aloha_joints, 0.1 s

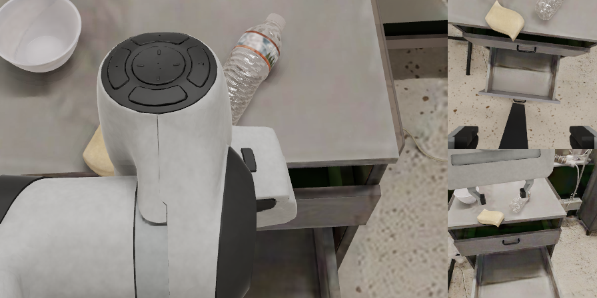R joints 3 -25 0 -156 0 130 37, 371 18 261, -1 0 -100, 19 -98 0, 78. Camera 140 -24 905, 45 1 -89, 2 -100 0
[0.048, -0.442, 0.000, -2.716, -0.001, 2.263, 0.645, 1.00]

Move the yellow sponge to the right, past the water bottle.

[0.105, -0.211, -0.014, -2.604, -0.008, 2.382, 0.431, 1.00]
